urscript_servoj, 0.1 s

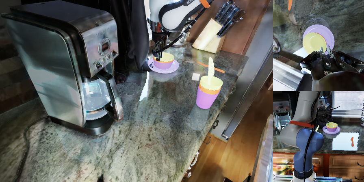R joints -19 28 15 -101 -29 131 -1, 670 -116 79, 6 -26 -96, -21 94 -26, 26. Camera 257 546 422, 53 -60 -60, -75 -66 1
servoj([-0.3331, 0.4806, 0.2583, -1.7709, -0.4977, 2.2905, -0.0183])
rq_move(179)

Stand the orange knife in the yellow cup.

servoj([-0.4404, 0.3377, 0.2709, -1.8797, -0.3786, 2.2602, -0.1261])
rq_move(177)
